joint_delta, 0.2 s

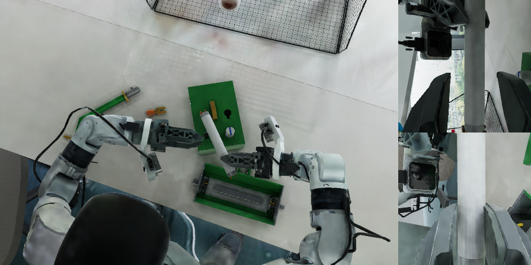R joints -61 -60 47 21 84 72 62, 253 -79 132, -15 93 -32, 32 -26 -91, 20. L joints -31 31 -10 3 35 -60 -31, 267 -8 139, 21 -97 -12, -3 11 -99, 35. Camera 83 -81 889, 26 10 -96, 33 -95 -1

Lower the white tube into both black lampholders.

R500500500501500500501488 L497483496499517511501505
